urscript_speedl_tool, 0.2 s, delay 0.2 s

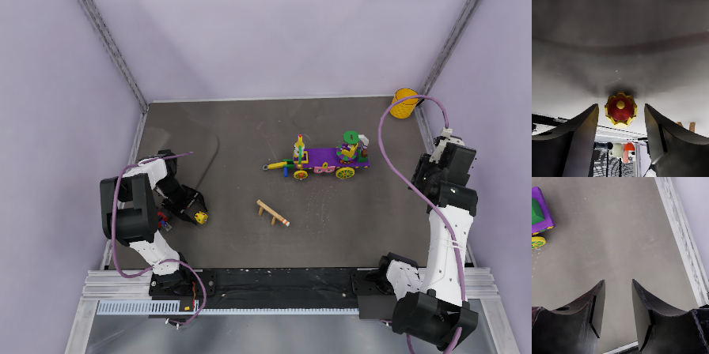R 407 757 401, 25 70 67, 94 0 -34, 29. L -271 931 382, 21 97 -15, 56 0 83, 50. Camera 954, -4 87 49, 100 4 0

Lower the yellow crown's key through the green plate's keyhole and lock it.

speedl(in_tool([0.000, 0.000, 0.000, 0.00, 0.00, 0.00]), a=5) # right
rq_move(170) # right
speedl(in_tool([-0.007, -0.005, -0.012, 0.01, -0.01, 0.01]), a=5) # left
rq_move(255) # left
